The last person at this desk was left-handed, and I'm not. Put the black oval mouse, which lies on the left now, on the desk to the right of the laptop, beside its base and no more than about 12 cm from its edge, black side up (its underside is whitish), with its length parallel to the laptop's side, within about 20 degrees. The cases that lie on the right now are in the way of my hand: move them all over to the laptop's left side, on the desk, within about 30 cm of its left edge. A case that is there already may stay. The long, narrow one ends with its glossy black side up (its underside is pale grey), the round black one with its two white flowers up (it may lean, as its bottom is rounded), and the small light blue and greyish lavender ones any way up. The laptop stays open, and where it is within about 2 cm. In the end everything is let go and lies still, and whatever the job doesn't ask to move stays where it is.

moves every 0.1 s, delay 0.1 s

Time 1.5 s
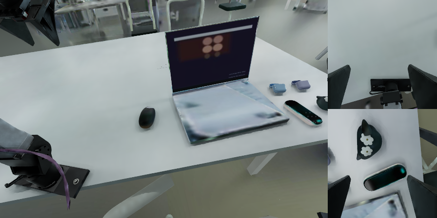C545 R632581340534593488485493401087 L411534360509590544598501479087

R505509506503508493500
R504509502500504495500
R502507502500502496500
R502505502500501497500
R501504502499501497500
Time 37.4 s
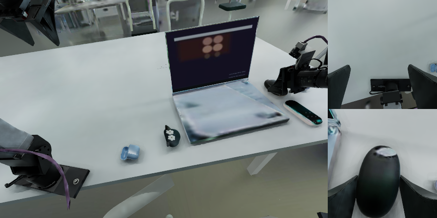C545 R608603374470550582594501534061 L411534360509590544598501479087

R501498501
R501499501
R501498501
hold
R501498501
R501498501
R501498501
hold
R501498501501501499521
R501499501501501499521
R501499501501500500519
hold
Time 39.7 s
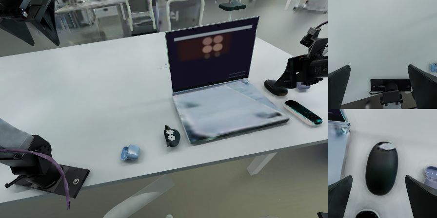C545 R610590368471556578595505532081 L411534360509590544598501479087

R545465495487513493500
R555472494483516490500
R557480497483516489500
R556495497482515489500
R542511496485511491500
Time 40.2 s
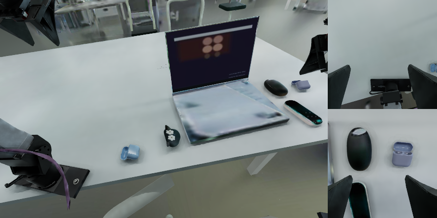C545 R626580364486575564599506514081 L411534360509590544598501479087

R530515497490507493500
R517511498495504495500
R510508499498502496500
R507503499500501497500
R505503499
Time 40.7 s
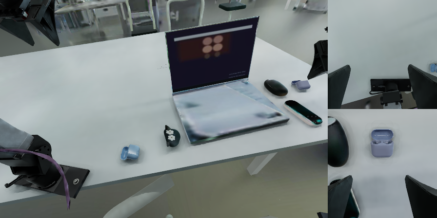C545 R634585363495583556600502505081 L411534360509590544598501479087

R504504497
R504505496
R503505496
R503505495
R503505495
R503505495
R503505495
R502503497
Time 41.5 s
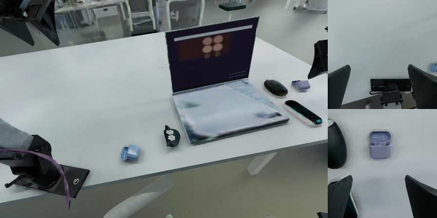C545 R635585364496583556600501505081 L411534360509590544598501479087

R501501498
hold
hold
hold
hold
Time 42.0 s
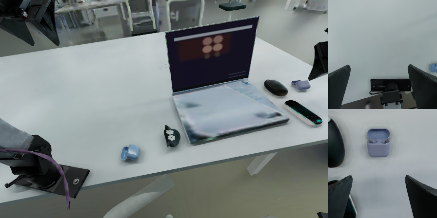C545 R635586363497583556600501505081 L411534360509590544598501479087

R500506504
R499513507
R498525512
R496536514
R496539514497500501500
R493536513497500501500
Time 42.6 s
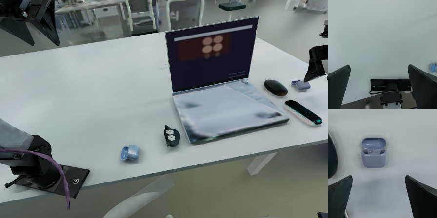C545 R637592367498582557600499505081 L411534360509590544598501479087

R492527512
R491520512
R492512510
R493507509
R493501508
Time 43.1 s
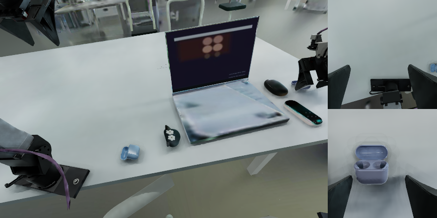C545 R637603370498584555600499505081 L411534360509590544598501479087

R493499508
R493499508
R493499507
R493499507
R495498507
R498497506
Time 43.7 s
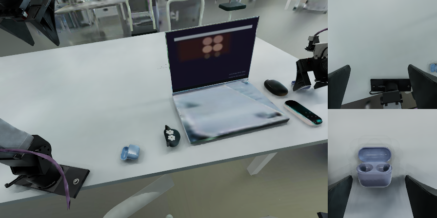C545 R635604370497584554600500505081 L411534360509590544598501479087

R500496505
R500497503
R500498502
hold
hold
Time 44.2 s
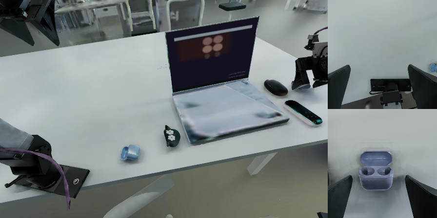C545 R635603372497583555600500505081 L411534360509590544598501479087

hold
hold
R500500499500500500460
R500500499500500500460
R500500499500500500460
R500500499500500500460
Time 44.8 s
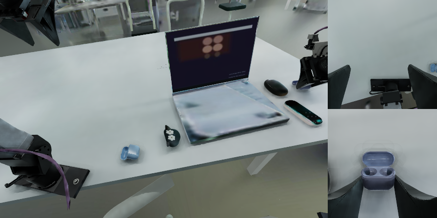C545 R635603372497583556600500505045 L411534360509590544598501479087

R500500499500500500460
R500500499500500500460
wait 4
R500491499
R500481499
R500461500
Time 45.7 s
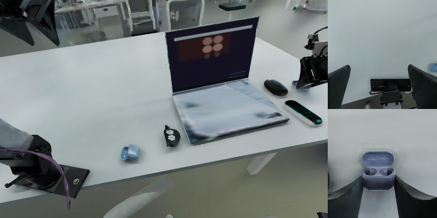C545 R635603371497584555600500505045 L411534360509590544598501479087

R501441503
R496433507506498498490
R489433508508497498490
R467445502507493498490
R449458496506490499490
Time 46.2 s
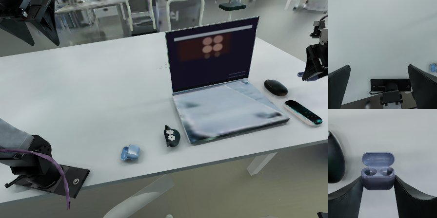C545 R632590370495586552600502506045 L411534360509590544598501479087

R430468489504487499490
R420476481502486500490
R417482478501486500490
R418484477501487500490
R420485477501487500490
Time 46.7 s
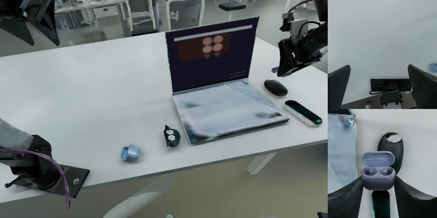C545 R600582367484584552596500528045 L411534360509590544598501479087

R421486478501487500490
R422489478501488500490
R423491478501488500490
R423493479501488500490
R422494483501488501490
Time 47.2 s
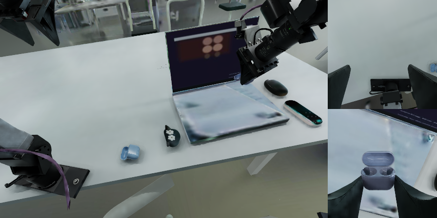C545 R563581359472584546586501551045 L411534360509590544598501479087

R421497486501488501490
R421505486500488500490
R421509485499488499490
R421510485500488499490
R421510486500488500490
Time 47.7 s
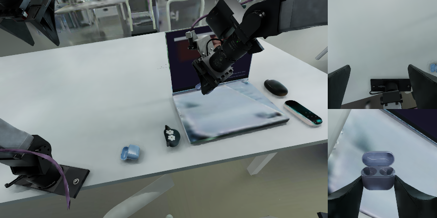C545 R527582352462583540573500569045 L411534360509590544598501479087

R421511486500487500490
R426516488500488500490
R430522489500489500490
R449527492500492500490
R464531496500494500490
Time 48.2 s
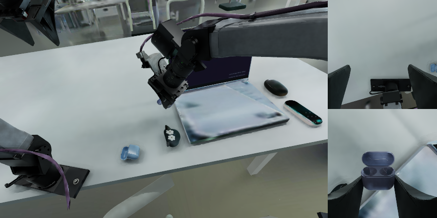C545 R493590345455583531558501582045 L411534360509590544598501479087

R482527500
R491522505
R496515505
R499515502
R503518499
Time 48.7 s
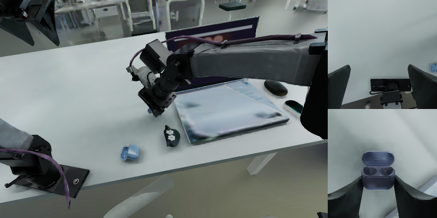C545 R485598346452582531555500584045 L411534360509590544598501479087

R505520498498500497490
R505518497498500497490
R505514498498500497490
R505512498499500497490
R504511498
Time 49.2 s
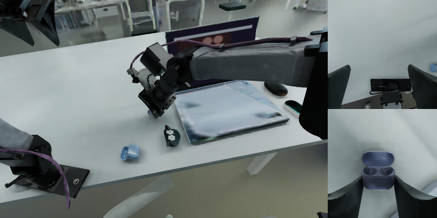C545 R485601346452582531555500584045 L411534360509590544598501479087

R504511498499500497490
R503509498
R503507498
R502504498
R502503498
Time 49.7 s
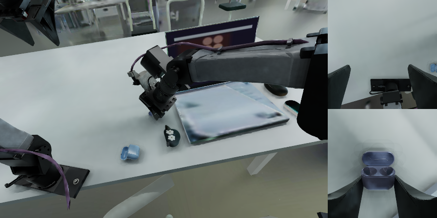C545 R486603346453583531555500584045 L411534360509590544598501479087

R502503499
R502503499
R502503499
R502502499
R502502499
R502503499
R502502499
R502502499
R502502499
R502502499499499500536
R502502499499499500536
R501500499499499500530
R501498503
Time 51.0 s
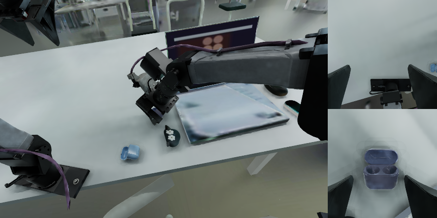C545 R486604344454584530554500584079 L411534360509590544598501479087

R501497504
R500497503
R499497503
R500492503
R501488502
R504468500
R507449497
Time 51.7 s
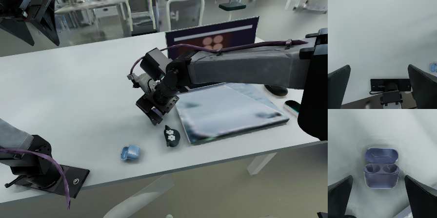C545 R487604344455585529554500584080 L411534360509590544598501479087

R509434498503501504500
R505419502506502508500
R516416504508504511500
R528421505509507512500
R551435502508510511500
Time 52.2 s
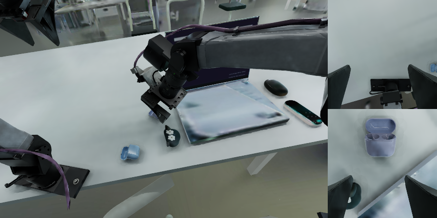C545 R496593339460588526555501583080 L411534360509590544598501479087

R567449499506513509500
R578460496505515508500
R579462495506516509500
R579465495507516509500
R578467494507515509500
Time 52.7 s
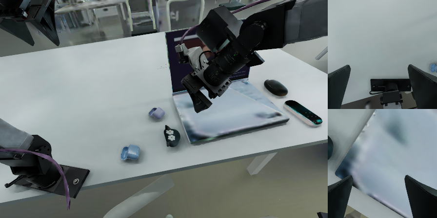C545 R528582337462585536569500573080 L411534360509590544598501479087

R578472494507515508500
R577476494508514508500
R576480494509512508500
R576484493510511507500
R576487493510510505500
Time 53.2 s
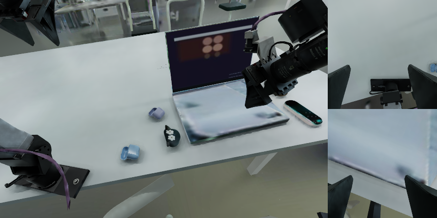C545 R565579332468582548585502553080 L411534360509590544598501479087

R575490493510509504500
R574494495511508504500
R574497495512507503500
R565499495512505502500
R556500497511503501500
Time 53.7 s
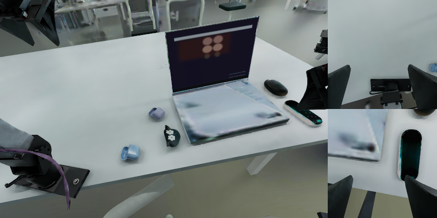C545 R602582327478578558595503532080 L411534360509590544598501479087

R535500500511499500500
R520502503510497500500
R505502504508496500500
R500501505506496500500
R498499505505497500500
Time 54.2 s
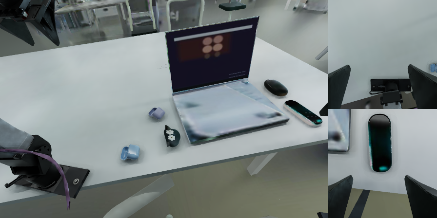C545 R616587325481575564596501527080 L411534360509590544598501479087

R498497505504497500500
R499495505504498500500
R499493506505498500500
R499492506505499500500
R499492506505499500500
